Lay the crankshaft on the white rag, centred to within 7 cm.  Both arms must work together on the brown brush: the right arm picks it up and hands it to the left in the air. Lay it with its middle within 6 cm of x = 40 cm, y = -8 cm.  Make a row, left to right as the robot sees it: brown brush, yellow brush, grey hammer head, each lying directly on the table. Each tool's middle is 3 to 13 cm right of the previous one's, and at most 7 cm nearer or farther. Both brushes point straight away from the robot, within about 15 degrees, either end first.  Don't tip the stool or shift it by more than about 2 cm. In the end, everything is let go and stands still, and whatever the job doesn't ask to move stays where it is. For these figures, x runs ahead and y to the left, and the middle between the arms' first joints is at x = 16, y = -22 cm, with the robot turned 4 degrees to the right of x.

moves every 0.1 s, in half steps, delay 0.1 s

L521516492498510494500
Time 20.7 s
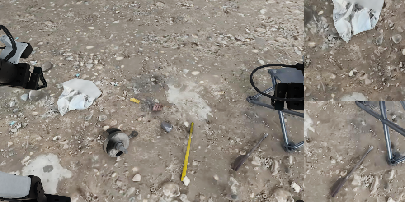C552 R596621345508587549599499486098 L406627366508589545599496489098

L543530486495518490500
L565540481495528484500
L576534478500534480500
L574526478504532478500
L578528476502534478500
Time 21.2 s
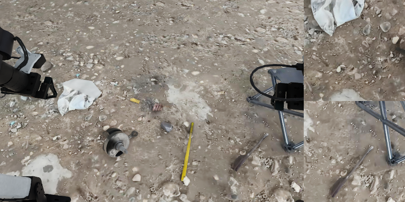C552 R596621345508587549599499486098 L415638363520591536596489476098

L582530475502536476500
L578528478500534476500
L578528476500534476500
L580530475500536476500
L578528474500534476500
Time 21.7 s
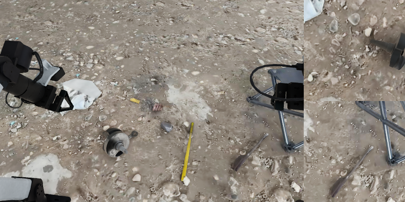C552 R596621345508587549599499486098 L429647358536589526588477458098

L578528474500534474495
L580530473500534474495
L580530471500534474500
L578534474500530476500
L572536476498526478500
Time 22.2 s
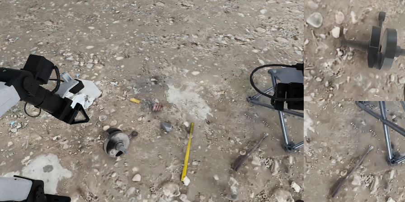C552 R596621345508587549599499486098 L443657354551585516575466443094

L562534477496522480500
L553530480495518482500
L541522485495512486500
L533520487495508488500
L529516492497504490500
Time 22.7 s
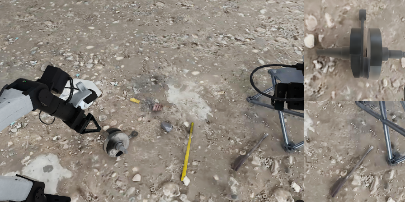C552 R596621345508587549599499486098 L451664351557582510566461435094

L525516492495502492500
L521514492495502492500
L520514494496502494500
L520512494498502494500
L520512494498500494500
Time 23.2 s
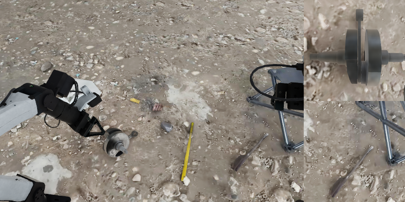C552 R596621345508587549599499486098 L454667350558581508565461435094

L516512495498500494500
L512506497498500494500
L510502497
L510498497
L510498497
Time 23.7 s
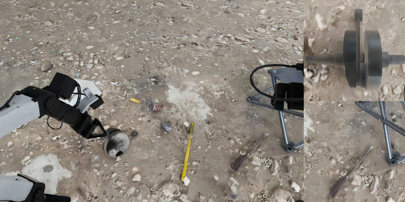C552 R596621345508587549599499486098 L455669350558581509565460435094

L510498497
L510498497
L508498497
L506498498
L506498500
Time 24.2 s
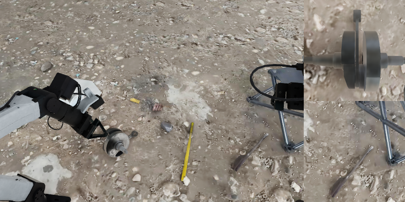C552 R596621345508587549599499486098 L455669350560580508564459435094

hold
hold
hold
hold
L514518501500500500494
L530536502500500500494
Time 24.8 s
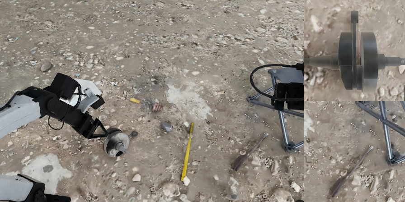C552 R596621345508587549599499486098 L457669350561579509563458434091

L536550495496500502493
L528550494494498504495
L520542498496496506500
L510532503498494506500
L506526504499494508500
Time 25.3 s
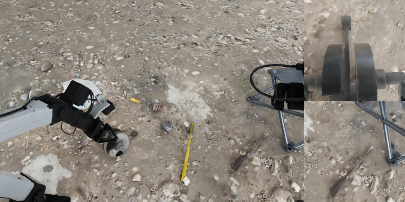C552 R596621345508587549599499486098 L465677349562578506560457433084

L504524504498494506500
L504522506500496506500
L502522504500496506500
L502520504500496506500
L502520504500496506500
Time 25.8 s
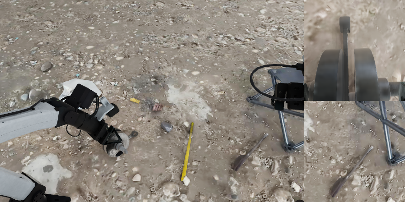C552 R596621345508587549599499486098 L467681349562578506561456434084

L500518506500496506500
L496514504500496506500
L494510504502496506500
L493506507502496506500
L493506507502496506500
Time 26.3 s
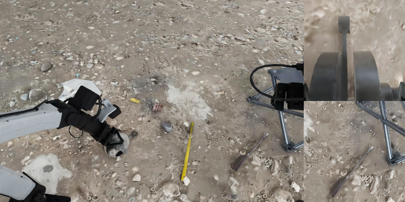C552 R596621345508587549599499486098 L468682349562578505561456434084

L493504507502496506500
L493504507502496506500
L494504504
L496502504
hold
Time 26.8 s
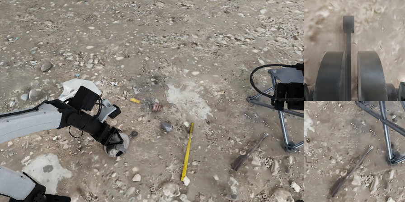C552 R596621345508587549599499486098 L468683350560580507563458435084

hold
hold
hold
L502500498500502500460
L502500498500502500460
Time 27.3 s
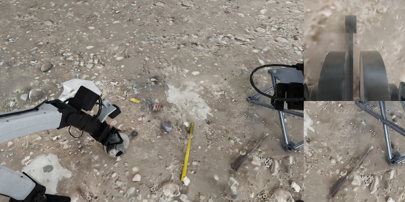C552 R596621345508587549599499486098 L467683350560580507564459435064

L500500500500502500460
L500500500500500500460
L500500500500500500460
L500500500500500500460
hold
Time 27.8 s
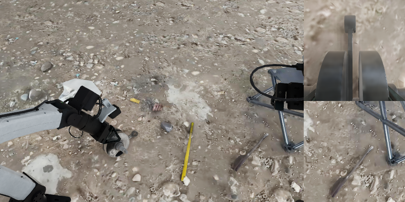C552 R596621345508587549599499486098 L468683350560580507563458435049

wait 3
L495484506
L491468511
L495434533
L498400552506502496490
L511362583513502489490
L523366584520500478490
L538370577529502468490
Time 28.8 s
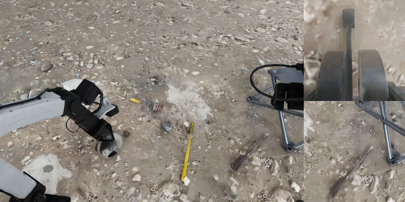C552 R596621345508587549599499486098 L460682351545589497571462441049

L549376558529504462490
L553346564523506460490
L555348560521506460490
L555354560525504458490
L554368548527504456490
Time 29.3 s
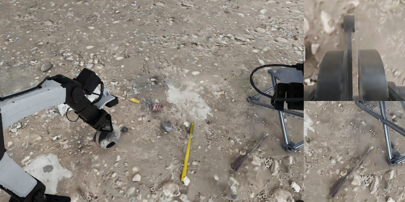C552 R596621345508587549599499486098 L461676358543590500572465440049

L529348556523498458490
L526352552521498460490
L532356552525498458490
L546370544529502458490
L526346554525498460490
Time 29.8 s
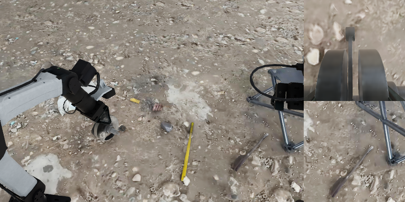C552 R596621345508587549599499486098 L458672361543590501574465442049

L526348550525498460490
L530352550529498458490
L541366539531502457490
L513372531527494460490
L483368534527484462490
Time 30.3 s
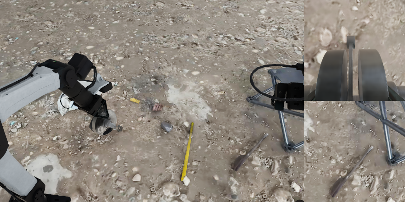C552 R596621345508587549599499486098 L456668364544590502576464445049

L459362535529476462490
L474364528531482465490
L471368516535480467490
L466378505533480465490
L454386498531474465490
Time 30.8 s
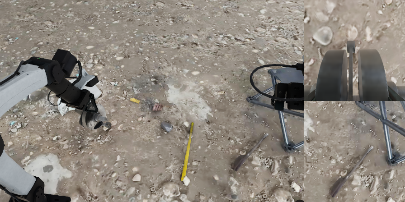C552 R596621345508587549599499486098 L443666368543590511584465458049

L472390502531480467490
L472392506534480469490
L466396507534478469490
L450398506534474469490
L471398512536482473490
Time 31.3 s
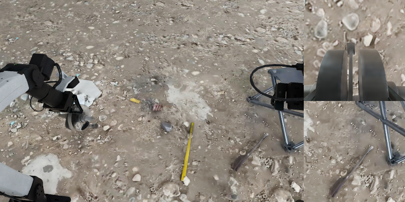C552 R596621345508587549599499486098 L428666367540590519590464475049

L473400514538482475490
L475404512538484475490
L471404512538484475490
L473404518538486479490
L487402519541492481490
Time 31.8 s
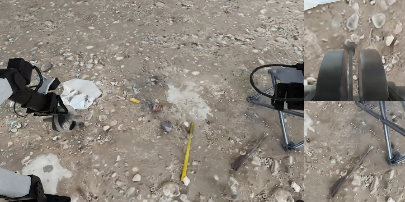C552 R596621345508587549599499486098 L416666366537589525593464491049

L495404518541494481490
L499406518541496483490
L502406520541496483490
L504404522541498483490
L504404524541498483490
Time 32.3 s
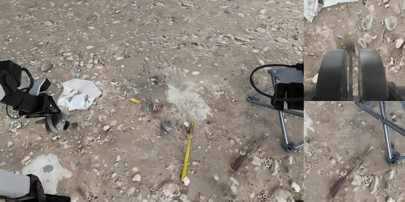C552 R596621345508587549599499486098 L411666365536589528593464497049

L504406524541498485490
L506406524541498485490
L508406523541500485490
L512406525541502485490
L516406527541504487490
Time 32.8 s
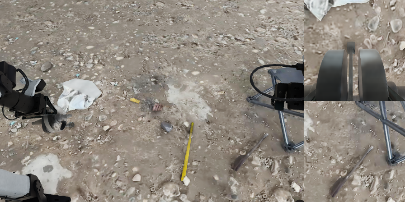C552 R596621345508587549599499486098 L408666365535589529593463501049

L520406526541504487490
L522406526541504487490
L522406526541504487490
L522406526541504487490
L522410522537504485490
L526422518531506483490
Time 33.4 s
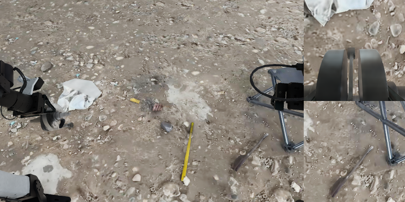C552 R596621345508587549599499486098 L407663366533587536594465499049

L528434518525508484490
L528446518521508484490
L523456516517508485490
L521470510511506487490
L517480507507504489490
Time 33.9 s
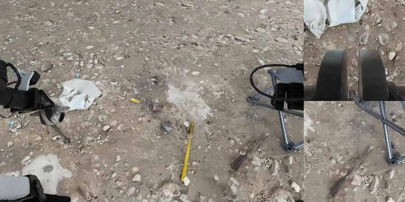C552 R596621345508587549599499486098 L409656368538582543592461494049

L510490503504502494490
L506496502
L502498502
hold
hold
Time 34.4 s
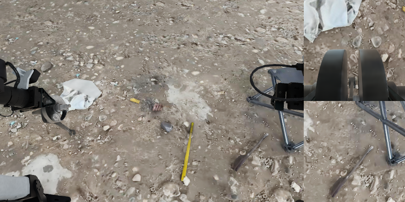C552 R596621345508587549599499486098 L410655368540581543591459492049

hold
hold
hold
R494514495500506500500 L504508528498500500490
R487528489500512500500 L506520554496502500490
